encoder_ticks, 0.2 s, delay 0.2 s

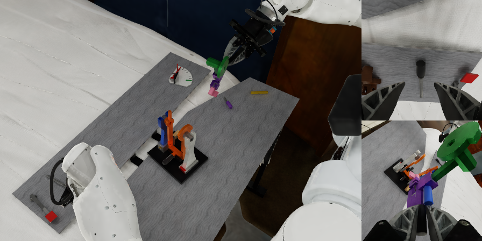R joints 28 -2 -18 -109 30 -21 61, 400 -221 431, 30 69 -65, 66 34 67, 14. L joints 23 -37 -20 -83 58 -47 -52, 577 288 239, 47 4 -88, -9 100 0, 45. Camera 108 450 1038, 36 -52 -78, -82 -57 0
2365,2020,1843,808,2384,1804,2745,14,2307,1624,1820,1102,2708,1510,1454,45

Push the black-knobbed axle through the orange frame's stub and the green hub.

2365,2020,1843,808,2384,1804,2745,0,2331,1567,1842,1211,2805,1517,1563,30
